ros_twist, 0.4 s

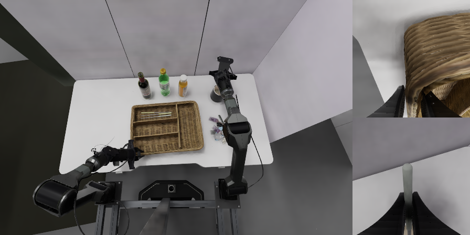R 602 -324 163, 59 -28 -75, -32 -94 10, 6. L 175 140 68, 15 -52 -84, 99 7 13, 17. Camera 29 -39 1012, 35 -1 -94, -2 -100 1

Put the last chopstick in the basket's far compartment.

right_twist: {linear: {x: -0.015, y: 0.037, z: 0.127}, angular: {x: -0.46, y: -0.34, z: -0.09}}
right_gripper: {position: 0.000}
left_twist: {linear: {x: 0.000, y: 0.000, z: 0.000}, angular: {x: 0.00, y: 0.00, z: 0.00}}
left_gripper: {position: 0.008}
